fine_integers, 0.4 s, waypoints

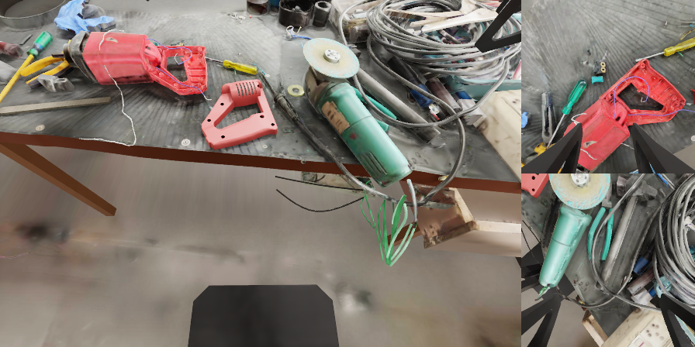R 513 -269 182, 23 27 -94, 76 -65 0, 99. L 698 231 142, 14 -12 -98, -66 -75 0, 49. Base. Camera 217 25 329, 50 -1 -87, -1 -100 1
51306,-26866,18204,-26774,-12416,-4854,9928,69791,23133,14170,28746,-10747,2648,4851,0,0,0

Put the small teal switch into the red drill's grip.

51300,-26854,18209,-26767,-12445,-4874,9928,73069,21243,10850,29232,-11227,909,3588,1,0,26
